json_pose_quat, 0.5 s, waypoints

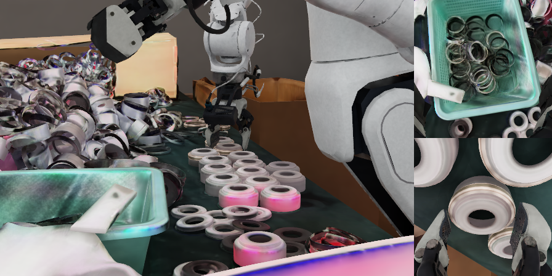R 188 -165 25, 0 0 -100, 87 -50 0, 70. L 461 357 282, 80 -20 -57, -23 -97 2, 120. Camera 472 1114 317, -18 -96 -20, -98 18 0
{"right": {"position": [0.188, -0.165, 0.025], "rotation": [0.001, 0.866, 0.499, 0.000], "gripper": 0.070}, "left": {"position": [0.461, 0.357, 0.282], "rotation": [0.061, 0.882, -0.097, 0.457], "gripper": 0.120}}

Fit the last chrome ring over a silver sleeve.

{"right": {"position": [0.189, -0.165, 0.025], "gripper": 0.085}}
